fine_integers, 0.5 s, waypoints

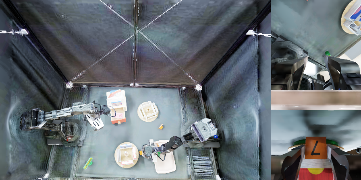R -135 -72 38, -10 76 -65, -99 -13 -1, 37. L -2 257 243, -26 8 -96, -72 -68 14, 33. Camera -224 9 1256, 44 -1 -90, 1 -100 2
-13511,-7176,3807,-18333,16006,8433,3704,-232,25748,24257,28108,-12503,-4245,3297

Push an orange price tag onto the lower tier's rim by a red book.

-13474,-6946,3996,-18254,16053,8492,0,15475,20775,29585,24772,-14281,3794,3384
